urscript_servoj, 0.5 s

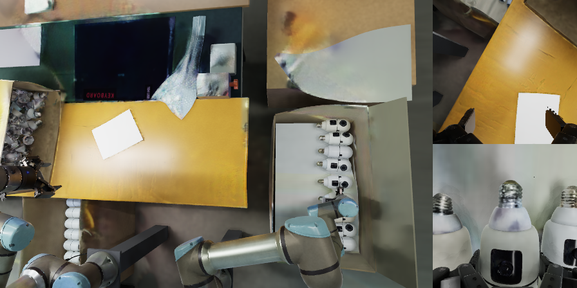R joints 17 -15 90 -171 -92 17, 310 -811 -357, 0 -9 -100, 100 2 0, 69. L joints 76 -102 106 -94 -91 47, 421 283 289, 0 -1 -100, 86 50 0, 87. Camera 487 -483 1192, 6 19 -98, 2 -98 -19
servoj([0.3017, -0.2600, 1.5776, -2.9783, -1.6076, 0.3019]) # right
rq_move(55) # right
servoj([1.3274, -1.7841, 1.8564, -1.6490, -1.5837, 0.8175]) # left
rq_move(1) # left

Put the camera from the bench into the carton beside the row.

servoj([0.3015, -0.2284, 1.5547, -2.9869, -1.6074, 0.3018]) # right
rq_move(171) # right
